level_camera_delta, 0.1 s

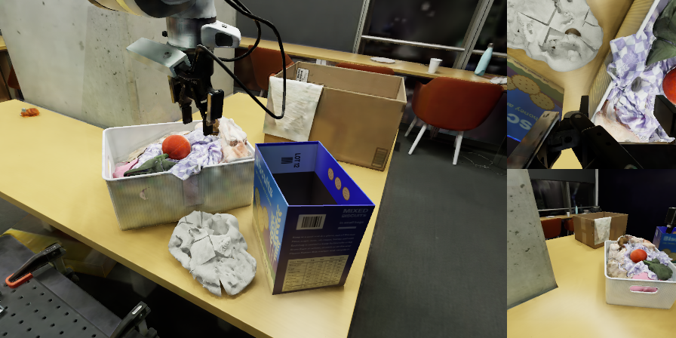R -104 263 606, 1 100 8, -73 -5 68, 66. Camera 542, 4 51 86, 100 -7 0

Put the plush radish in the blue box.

R471497519503486493501
